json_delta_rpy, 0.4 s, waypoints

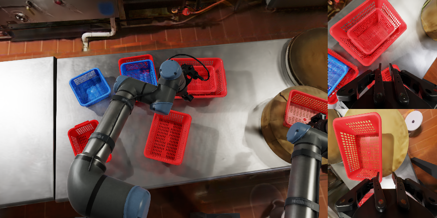R 417 -638 246, 21 0 -98, -92 34 -19, 42. L 605 -121 185, 6 -27 -96, -68 -71 16, 26. Camera 161 25 1255, 34 -5 -94, -2 -100 4

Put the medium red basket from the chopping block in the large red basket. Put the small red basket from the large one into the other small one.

{"right": {"position": {"x": 5.3, "y": -55.8, "z": -17.3}, "rotation": {"roll": -3.6, "pitch": 0.2, "yaw": -0.7}}, "left": {"position": {"x": 38.0, "y": -55.4, "z": -27.1}, "rotation": {"roll": 15.9, "pitch": -5.9, "yaw": -31.7}}}
